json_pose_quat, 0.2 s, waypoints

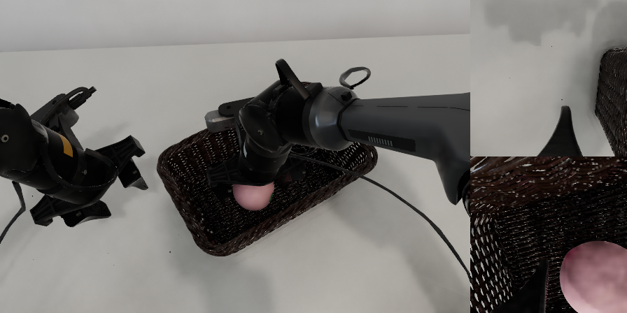R 280 -14 40, 6 11 -99, 27 -96 -9, 84. L 226 161 138, 18 -22 -96, 49 -83 28, 54. Camera 7 -10 606, 50 4 -87, -2 -100 -5
{"right": {"position": [0.280, -0.014, 0.040], "rotation": [0.051, -0.989, -0.134, -0.038], "gripper": 0.084}, "left": {"position": [0.226, 0.161, 0.138], "rotation": [0.131, 0.954, 0.265, 0.057], "gripper": 0.054}}

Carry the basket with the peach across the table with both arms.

{"right": {"position": [0.281, -0.015, 0.043], "rotation": [0.050, -0.989, -0.132, -0.039]}, "left": {"position": [0.226, 0.158, 0.139], "rotation": [0.130, 0.954, 0.265, 0.056], "gripper": 0.055}}
